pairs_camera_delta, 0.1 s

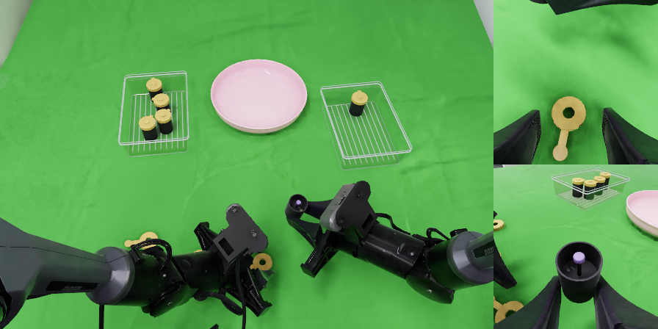R 82 77 684, -74 -26 62, 59 -69 41, 26. L 17 155 690, 56 7 83, 60 66 -46, 49. Camera 688, 0 -57 -82

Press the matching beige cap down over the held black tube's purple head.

R: position x=+0 y=-4 z=-2 rotation rx=+0.9 ry=+0.1 rz=+0.3 grip=-13 | L: position x=+1 y=-2 z=+0 rotation rx=+0.2 ry=+0.0 rz=-0.4 grip=+1
